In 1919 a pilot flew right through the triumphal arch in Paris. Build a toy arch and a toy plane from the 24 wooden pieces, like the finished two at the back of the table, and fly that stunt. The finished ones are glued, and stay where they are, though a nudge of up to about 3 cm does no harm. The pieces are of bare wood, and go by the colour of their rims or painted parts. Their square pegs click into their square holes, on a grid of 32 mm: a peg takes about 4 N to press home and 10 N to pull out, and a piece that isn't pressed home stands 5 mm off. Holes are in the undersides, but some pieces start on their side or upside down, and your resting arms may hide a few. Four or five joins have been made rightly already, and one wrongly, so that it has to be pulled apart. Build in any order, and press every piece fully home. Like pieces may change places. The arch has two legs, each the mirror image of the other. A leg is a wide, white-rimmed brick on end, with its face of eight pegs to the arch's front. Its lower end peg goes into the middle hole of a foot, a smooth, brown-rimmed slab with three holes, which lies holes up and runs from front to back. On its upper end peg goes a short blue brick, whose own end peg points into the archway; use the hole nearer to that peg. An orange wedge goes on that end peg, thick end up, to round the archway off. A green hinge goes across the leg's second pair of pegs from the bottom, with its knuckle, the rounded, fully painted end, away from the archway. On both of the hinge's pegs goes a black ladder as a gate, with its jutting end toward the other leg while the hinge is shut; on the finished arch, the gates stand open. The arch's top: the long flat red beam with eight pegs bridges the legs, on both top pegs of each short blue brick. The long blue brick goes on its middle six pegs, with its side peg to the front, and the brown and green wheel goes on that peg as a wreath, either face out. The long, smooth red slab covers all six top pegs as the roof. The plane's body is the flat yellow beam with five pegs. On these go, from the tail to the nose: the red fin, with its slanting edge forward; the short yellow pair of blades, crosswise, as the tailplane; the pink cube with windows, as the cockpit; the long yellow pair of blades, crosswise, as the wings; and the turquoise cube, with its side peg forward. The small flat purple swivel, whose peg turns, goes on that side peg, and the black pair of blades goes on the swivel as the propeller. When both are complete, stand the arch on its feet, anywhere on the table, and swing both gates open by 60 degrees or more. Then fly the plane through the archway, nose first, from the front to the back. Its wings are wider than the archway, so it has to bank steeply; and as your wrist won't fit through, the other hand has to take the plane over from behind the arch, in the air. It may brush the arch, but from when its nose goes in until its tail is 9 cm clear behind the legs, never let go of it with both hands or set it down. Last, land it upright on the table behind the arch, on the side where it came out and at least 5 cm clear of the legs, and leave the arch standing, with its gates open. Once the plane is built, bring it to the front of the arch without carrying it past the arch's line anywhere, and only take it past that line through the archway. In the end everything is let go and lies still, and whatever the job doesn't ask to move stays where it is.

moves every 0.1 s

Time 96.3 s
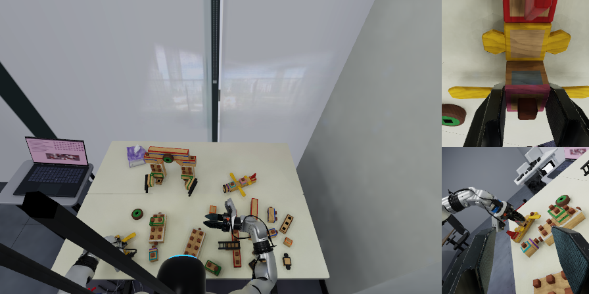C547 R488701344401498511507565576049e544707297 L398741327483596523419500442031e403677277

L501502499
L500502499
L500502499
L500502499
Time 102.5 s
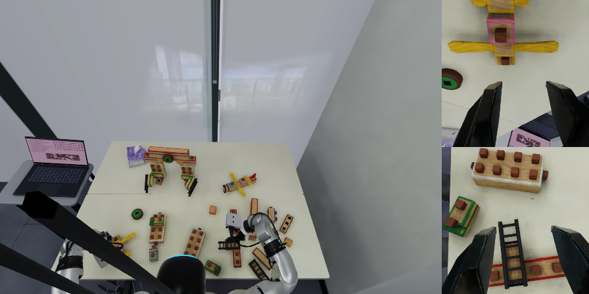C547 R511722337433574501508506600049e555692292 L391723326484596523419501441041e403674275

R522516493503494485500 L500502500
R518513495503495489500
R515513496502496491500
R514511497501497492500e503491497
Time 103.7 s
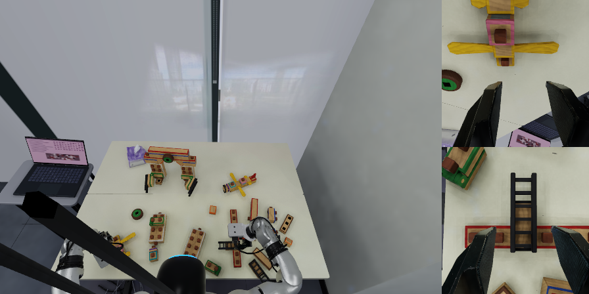C547 R519731332449586496495502600049e557688290 L391723326484596523419500442041e403674275

R506501502
R506501503501502498500
R506501502
R505500502
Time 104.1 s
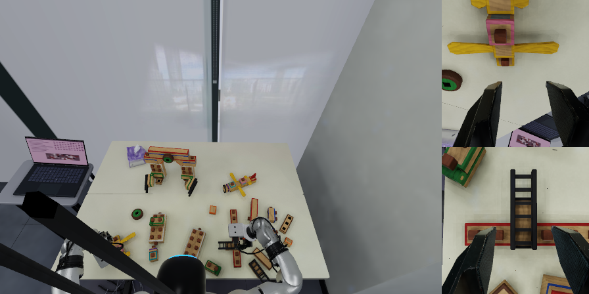C547 R519731332450587496496502600049e557688290 L391723326484596523419500442041e403674275

R503500502
R501499502
hold
hold
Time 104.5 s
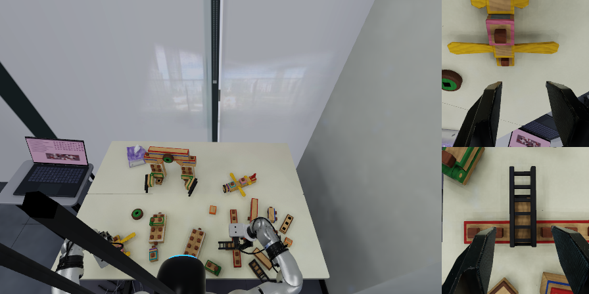C547 R520731332451587497496502600049e557689290 L391723326484596523419500442041e403674275

hold
R498510501
R497518502501501499500
R496522501
R496520499
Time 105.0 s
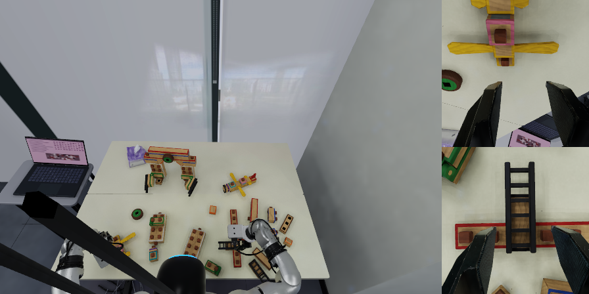C547 R519736333451587498498501600049e557691290 L391723326484596523419500442041e403674275

R496517499
R496515499
R497513499
R497510498
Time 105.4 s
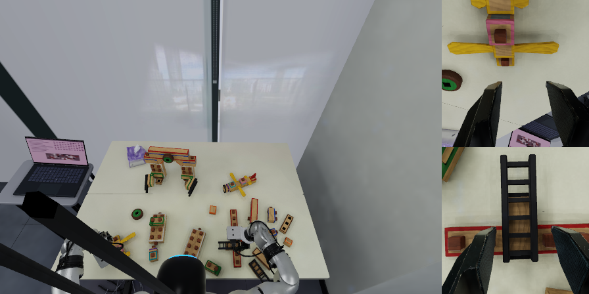C547 R519740333452587499498500600049e556693291 L391723326484596523419500442041e403674275

R497509498
R497509498
R496510498
R497509498
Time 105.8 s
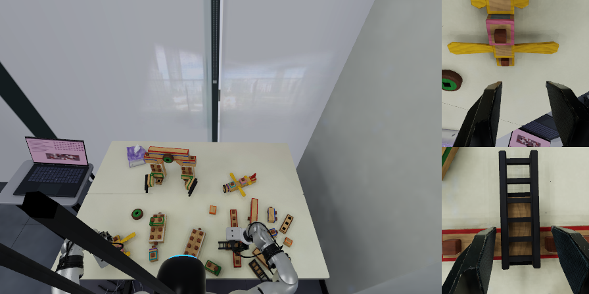C547 R518742333452588499498500600049e555694291 L391723326484596523419500442041e403674275

R498506498500500500460
R498504498500500500460
R498502498500499500464
R498502498499499500470
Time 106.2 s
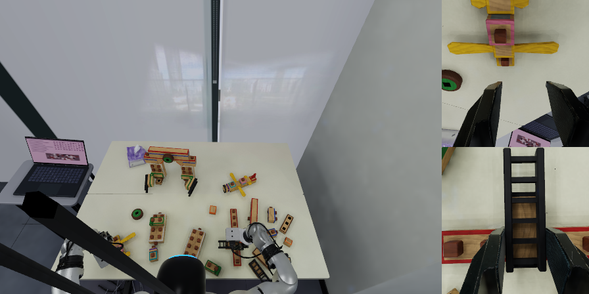C547 R518743333452588499499500600031e555695291 L391723326484596523419500442041e403674275

R498502498499499500470
R498502498499499500470
R498502498
R498502498
R499501498
R499501498
R499501498
R499501498
R499501499
R499501499
R499501498
R499501499
R499501499
R499501499
R499501499
R499495499 L513502503500502494507
R499489499 L526505507500503488507
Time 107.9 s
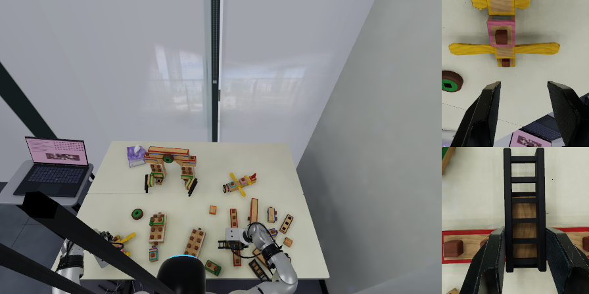C547 R518743333452588499498501600031e555694291 L393724326486596523418502442045e403674276

R497480500500501501490 L539507510500505482505
R497472502501502502490 L543507511500505480500
R497474505502502503490 L532504507500503485500
R488473509502504509490 L533503506500503484500
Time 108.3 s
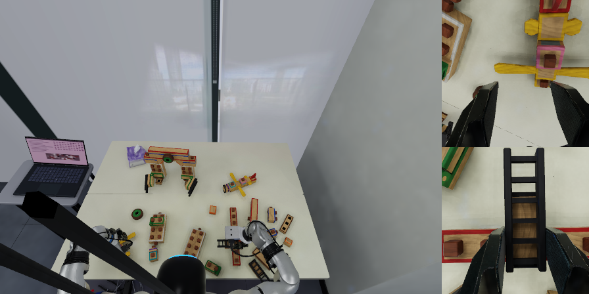C547 R517738333451587498499501600031e556692291 L405726329506597523417518447047e403677279

R479470513502508514490 L537503506500503482500
R481474513502507513490 L532503506500503485500
R478473513502508515490 L533500506500502484500
R476472514501509517490 L538499506499503481500
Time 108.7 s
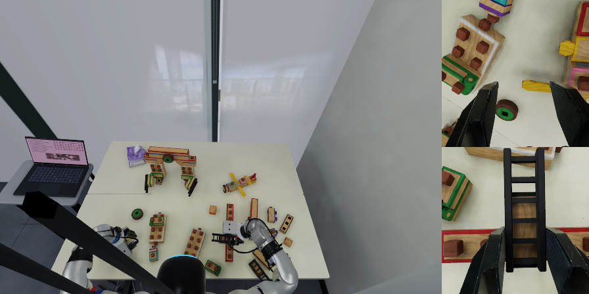C547 R510731336439579503507502600031e555693292 L416727331524595521420532449047e403678281

R482476512501507514490 L531499504499503484500
R482475511500507515490 L532497503499502483500
R480472513500509517490 L535496503499502482500
R476468514498510521490 L544494505498503477500
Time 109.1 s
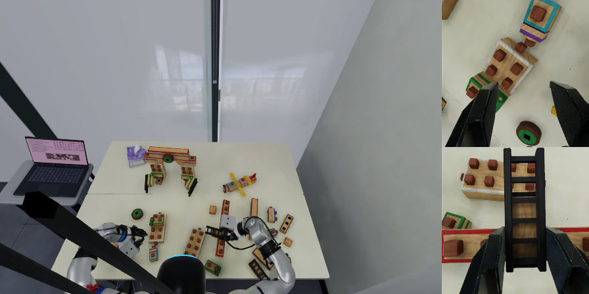C547 R502724339426567507515506599031e554695293 L427727332543589519426546450047e404681284

R478467513497510522490 L545492505498503476500
R481467512496510522490 L543489504498502475500
R482467511496510522490 L541487503497501476500
R484469509494509522490 L540484504497501476500
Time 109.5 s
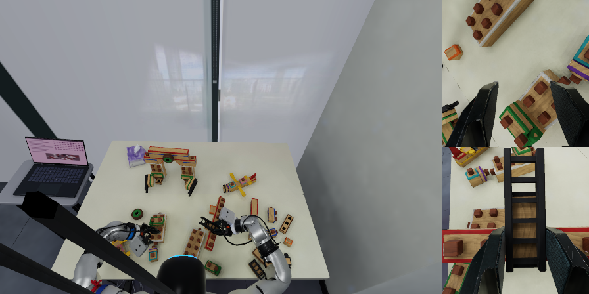C547 R495716342413548513524516596031e552698295 L442725334565575514439562450047e405685287

R486469508493508522490 L538483504497500476500
R489470508492508522490 L536481503496500475500
R490470507491507522490 L534480503496500475500
R492471505491506522490 L533478504496500475500
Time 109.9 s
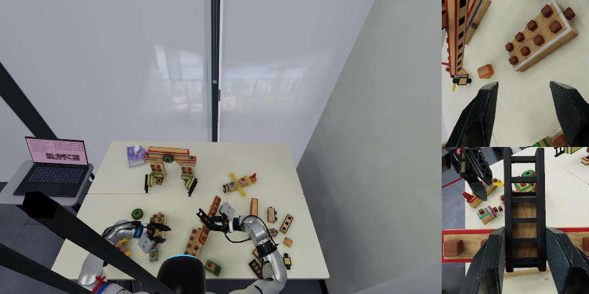C547 R491709344406528517527533591031e550702295 L454720334583555511458573447047e407689290

R493472504491505522490 L531478504496499476500
R495473503490504522490 L528476505495499476500
R496474503490504522490 L527476505494499476500
R499475502489503522490 L526474506494499476500
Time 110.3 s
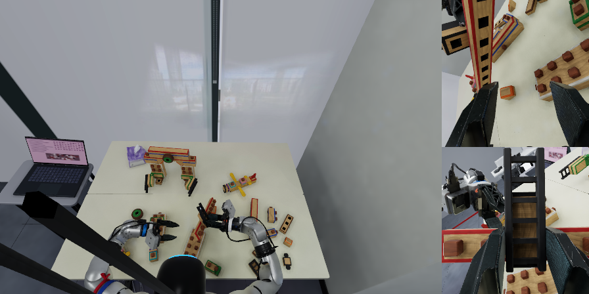C547 R488703345402508520522550584031e547705295 L464714336594532508478578441047e409693293

R500476501489502522490 L523475506493498477500
R502478501490501521490 L522475507493498477500
R502482500491501519490 L520476506494498479500
R503485500493501515490e493510498 L515480505496498483500
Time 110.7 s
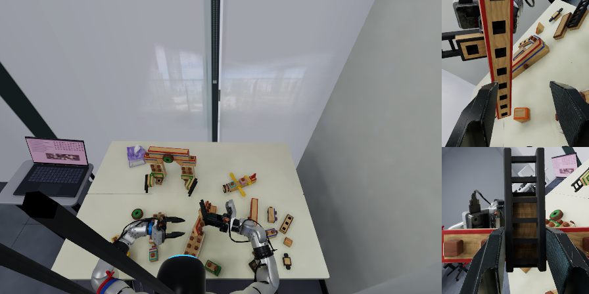C547 R488699345403492523512563576031e545709294 L471708337599512509496576435047e411697295

R503489500495500512490 L511483504497499487500
R504491500497500510490 L511485503497500490500
R504494500498500508490 L511486503497500491500
R503493499498499508490 L509488503498499492500
